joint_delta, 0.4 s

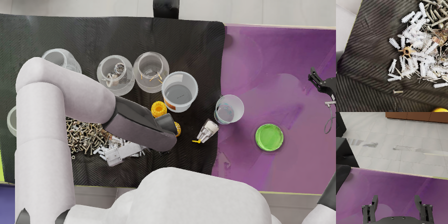R joints -9 8 22 -97 -11 28 41, 474 -316 217, 80 23 -56, 27 -96 0, 70. L joints -63 21 130 -91 79 -35 -33, 216 100 31, 0 0 -100, 84 55 0, 9. Camera 108 55 1270, 17 3 -99, 18 -98 0

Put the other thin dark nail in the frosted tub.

L505496501511505503506501
